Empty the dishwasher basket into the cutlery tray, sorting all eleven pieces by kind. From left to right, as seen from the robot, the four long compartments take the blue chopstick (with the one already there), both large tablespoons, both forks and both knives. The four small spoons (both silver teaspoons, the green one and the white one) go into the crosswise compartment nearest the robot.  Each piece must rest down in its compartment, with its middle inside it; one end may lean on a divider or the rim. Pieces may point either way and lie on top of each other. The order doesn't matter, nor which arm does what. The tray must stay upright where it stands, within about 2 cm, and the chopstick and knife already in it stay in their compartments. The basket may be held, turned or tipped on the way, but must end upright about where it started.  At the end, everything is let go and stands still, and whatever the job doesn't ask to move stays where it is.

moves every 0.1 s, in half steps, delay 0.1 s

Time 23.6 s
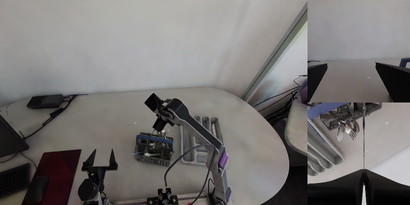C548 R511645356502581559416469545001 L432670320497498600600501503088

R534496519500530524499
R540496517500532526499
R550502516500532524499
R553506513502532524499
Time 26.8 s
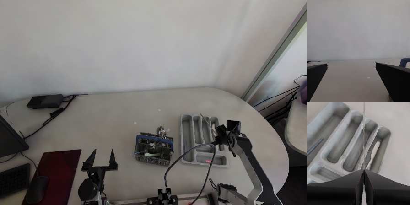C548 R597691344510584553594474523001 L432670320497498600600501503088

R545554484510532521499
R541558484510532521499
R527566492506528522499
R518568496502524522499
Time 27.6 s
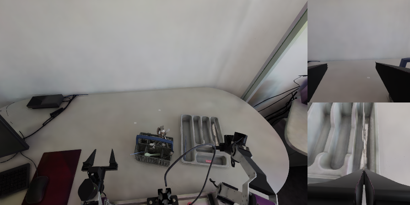C548 R605709342508583555600496492001 L432670320497498600600501503088

R496532504501504506499
R498518502
R500512502
R500512504
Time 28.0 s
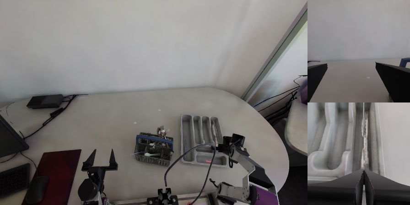C548 R605714342507584554599498489001 L432670320497498600600501503088

R501514506502500502499
R500516502
R500514502
R498510504
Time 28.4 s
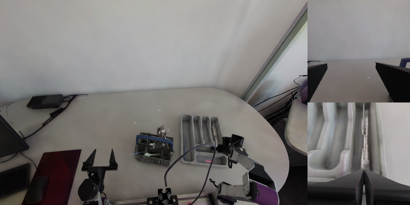C548 R605717342507584554599499489001 L432670320497498600600501503088

R498506504502500502514
R500500504502500502513
R500498504502500500510
hold
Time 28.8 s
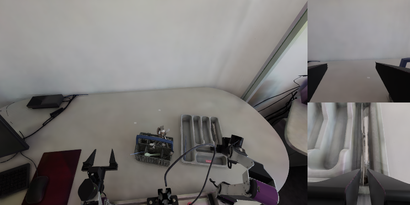C548 R605718342507584554599499489013 L432670320497498600600501503088

hold
hold
hold
hold
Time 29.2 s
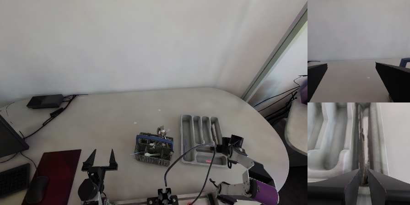C548 R605718343507583555599499489013 L432670320497498600600501503088

hold
R493474493496500504500
R487450485493500509500
R473440488487502517500
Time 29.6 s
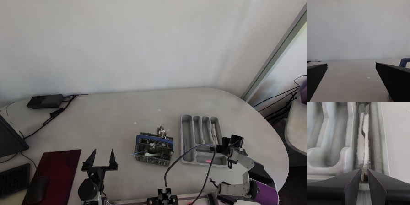C548 R604717341505585552599501489013 L432670320497498600600501503088

R463442495484502524500
R450458498478500526532
R446466503476500526532
R440474505476500528519
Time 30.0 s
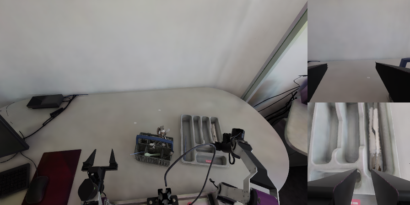C548 R596708339491591541598516485033 L432670320497498600600501503088

R438482505474500528500
R434482504472500527500
R434480502470500527500
R434478502470500527500
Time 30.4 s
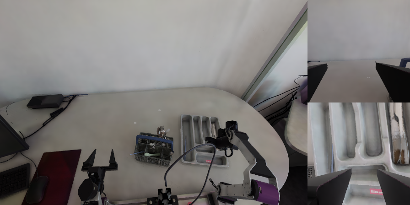C548 R582703339472593522592533479044 L432670320497498600600501503088

R434476502470500527500
R432476502470500525500
R432474502470502523500
R432474504470502523500
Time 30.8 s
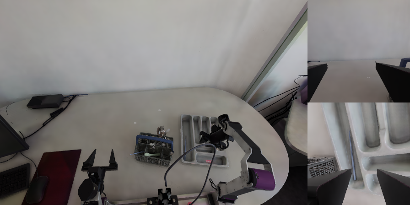C548 R570699340458590507586542471044 L432670320497498600600501503088

R432472504470502523500
R434472504470502521500
R434470502470502519500
R434468502470502519500
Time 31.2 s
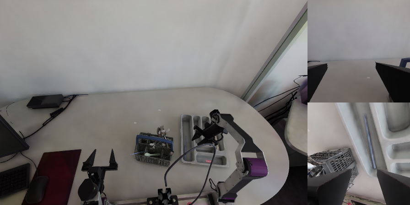C548 R557694340444583491578548459044 L432670320497498600600501503088

R434468502470502519500
R434468504470502519500
R434466504471502517500
R436466504471502517500
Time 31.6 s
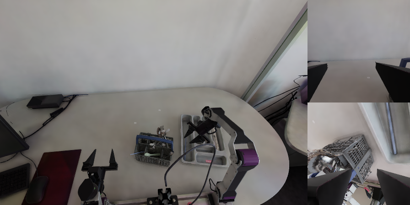C548 R543687341433570475569548446044 L432670320497498600600501503088

R436466502471502517500
R442470503473502514500
R450474502477500510500
R460478502481500508500
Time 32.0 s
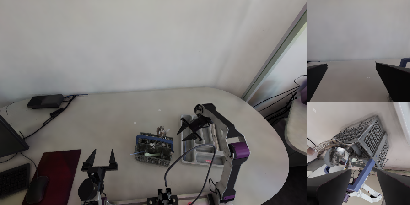C548 R533682341426558466564545438044 L432670320497498600600501503088

R476486500488500505500
R480488500490500505500
R480486500488502505500
R478488500490502505500
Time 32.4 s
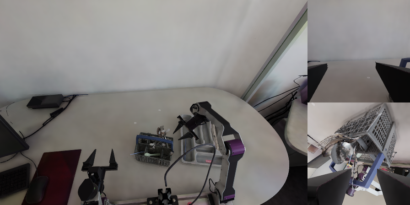C548 R528679342424553462562542434044 L432670320497498600600501503088

R482490500492500505500
R486490499492500505500
R486490499492500503500
R486490499492500503500
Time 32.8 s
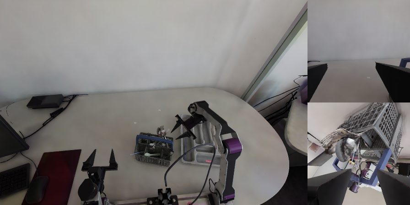C548 R524677342422548460560541431044 L432670320497498600600501503088

R486490499492500503500
R492494499
R496498498
R498498498
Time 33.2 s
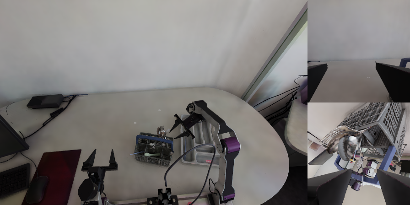C548 R522677342422546459560540430044 L432670320497498600600501503088

R498496498
R498496498
R498496498
hold
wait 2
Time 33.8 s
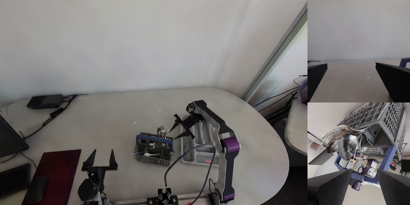C548 R522676342422546458560539430044 L432670320497498600600501503088

hold
R492502495506504495470
R483504491509508489470
R477504486511504493481
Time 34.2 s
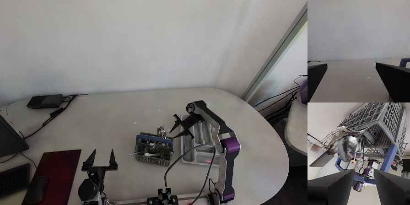C548 R521677342421548460559537428025 L432670320497498600600501503088

R479506486510502497500
R483512489
R487512489
R492506495
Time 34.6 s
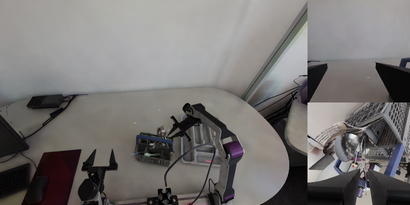C548 R517678340422551464558538428015 L432670320497498600600501503088

R493504495
R492506497
R490508495
R488508495
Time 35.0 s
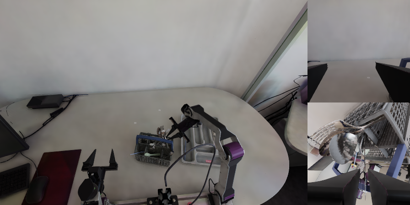C548 R515679339422551464558538428015 L432670320497498600600501503088

R494506497504498500486
R498502498504498500486
R500500500504500500495
hold
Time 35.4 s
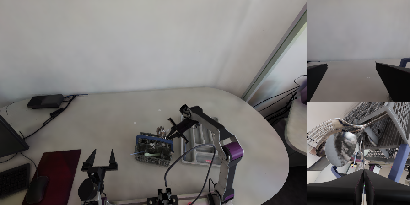C548 R514680338422551463559538428002 L432670320497498600600501503088

hold
hold
R496492504498498496499
R493484507491498493499
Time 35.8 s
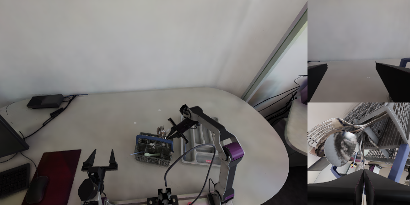C548 R514680338423552464559538429002 L432670320497498600600501503088

R487468513483500489499
R484458520477504488499
R494430521475514494499
R505406516476524502499
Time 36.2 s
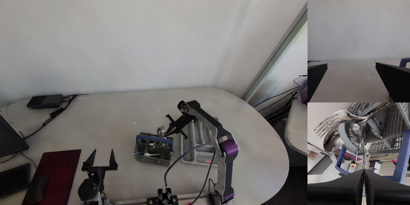C548 R511672341425552458559523423002 L432670320497498600600501503088

R516386505479530512499
R526376496485530515499
R522376480501528514499
R515378469513528513499
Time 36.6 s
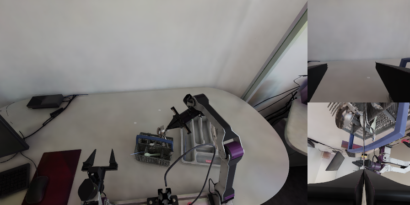C548 R514654341416543467543516411002 L432670320497498600600501503088

R508418473517516511499
R505464484510504505499
hold
R500506502
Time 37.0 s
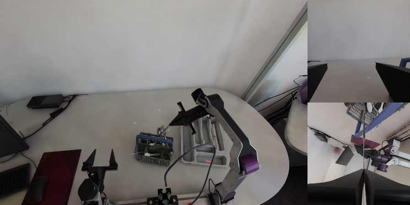C548 R516640337411540478533525409002 L432670320497498600600501503088

R500504502
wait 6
R510478495510502503499
R519456490520504504499
R532450497532506501499
R539452507540508500499
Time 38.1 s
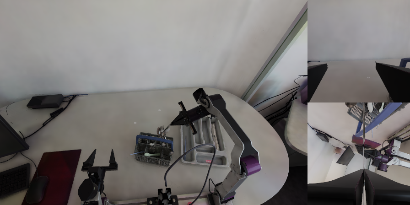C548 R517638337410541482532529410002 L432670320497498600600501503088

R544482520540508496499
R547508530540508494499
R545534534533506491499
R543548532529504489499
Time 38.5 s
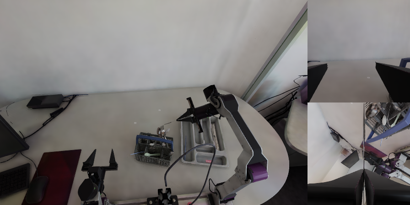C548 R526637342412547499529553421002 L432670320497498600600501503088

R537554529525502488499
R532558525525502488499
R530560523523500488499
R530560521523500486499
